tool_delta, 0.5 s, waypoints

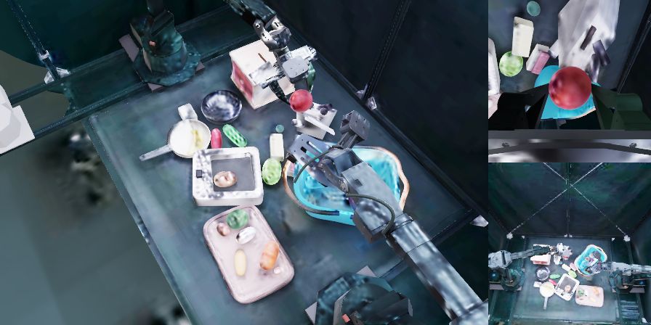R 124 715 441, -25 72 64, -78 -55 31, 55. L 137 775 663, 43 82 -38, 88 -27 40, 55. Camera 957, 0 86 52, 100 0 0

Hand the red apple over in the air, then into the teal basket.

R399505533481470527501 L427502484482473504459
